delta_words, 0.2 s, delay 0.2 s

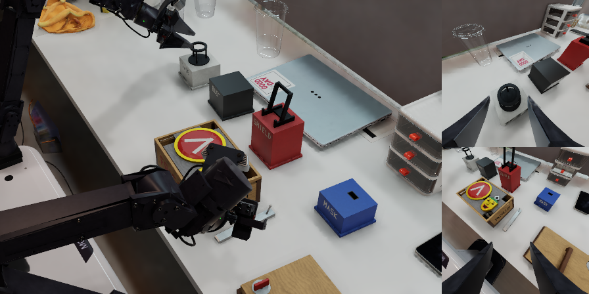R 8 698 643, 28 66 69, 92 1 -38, 59. L -84 764 1304, 86 50 -2, -2 0 -100, 64. Camera 890, 0 66 75, 100 0 0

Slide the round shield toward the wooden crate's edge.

R left 10 down 15 away 96 tipnear 20 ccw 22 tipleft 3 open 1 L left 66 up 35 near 65 tipnear 1 ccw 1 tipleft 1 open 1
